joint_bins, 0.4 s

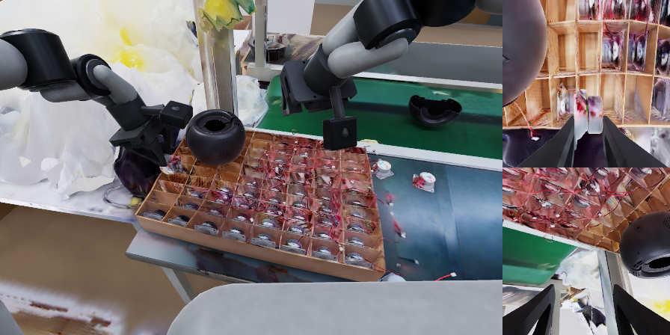R joints -85 57 -67 -124 -42 -36 -54, 448 -25 211, 47 21 -86, -29 96 7, 49. L joints -82 73 -82 -103 18 0 -69, 427 238 113, -7 -30 -95, -97 24 -1, 22. Torso joints 480. Base. Camera 62 60 459, 70 0 -72, -1 -100 -1

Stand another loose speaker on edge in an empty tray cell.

199 161 177 205 144 53 111 142 128 128 128 128 128 128 128 27 128 128 128 128
